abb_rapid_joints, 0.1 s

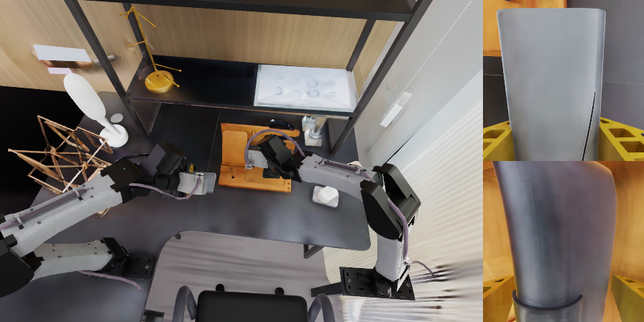R joints 47 119 83 -19 22 -51, 393 -64 75, 64 14 -76, 77 -3 64, 82. L joints -42 71 54 -41 -2 56, 240 199 153, 43 -31 -85, -89 4 -46, 53. Camera -87 14 842, 51 3 -86, 6 -100 0
T_ROB_R: MoveAbsJ [47.5,118.7,82.9,-19.0,22.5,-51.0], vmax, fine, tool0;
T_ROB_R: g_MoveTo 81.6;
T_ROB_L: MoveAbsJ [-41.5,71.1,53.7,-40.9,-2.2,56.4], vmax, fine, tool0;
T_ROB_L: g_MoveTo 53.2;

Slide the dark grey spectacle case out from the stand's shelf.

T_ROB_R: MoveAbsJ [48.0,117.4,84.7,-24.5,20.2,-48.6], vmax, fine, tool0;
T_ROB_R: g_MoveTo 82.1;
T_ROB_L: g_MoveTo 42.5;
